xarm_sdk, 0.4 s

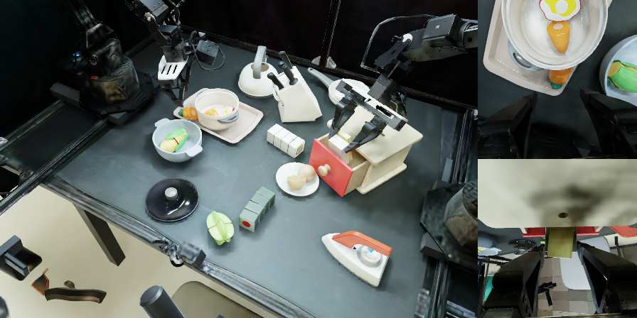R 10 -166 127, -53 27 -80, -45 -89 0, 38. L 30 254 75, 7 -15 -99, -92 -39 0, 57. Camera -530 -223 631, 58 32 -75, 48 -88 0
right.set_servo_cartesian([9.6, -166.3, 126.7, 179.9, 36.4, -26.8])
right.set_gripper_position(521)
left.set_servo_cartesian([29.8, 253.8, 75.3, -179.7, -9.2, -67.3])
left.set_gripper_position(775)

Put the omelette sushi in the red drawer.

right.set_servo_cartesian([12.6, -169.4, 97.7, 179.3, 23.5, -27.2])
right.set_gripper_position(321)
left.set_servo_cartesian([29.8, 253.8, 75.3, -179.7, -9.3, -67.4])
left.set_gripper_position(771)
